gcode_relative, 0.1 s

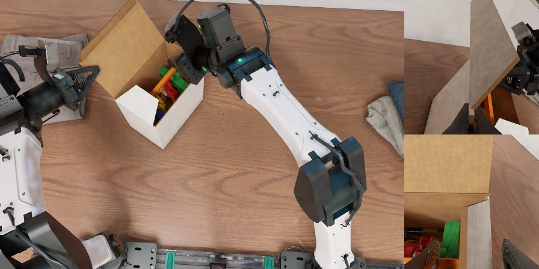R 459 121 204, 40 64 -66, 85 -53 0, 49. L 374 287 271, 71 -66 -26, -45 -70 56, 3. Camera 48 39 921, 29 2 -96, 6 -100 0

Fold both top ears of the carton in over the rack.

T1 G91 G1 X-4.2 Y-1.3 Z5.0 A2.3 B-1.3 C0.1 S49.9
T2 G91 G1 X0.3 Y0.3 Z-0.5 A0.0 B0.0 C0.0 S0.0
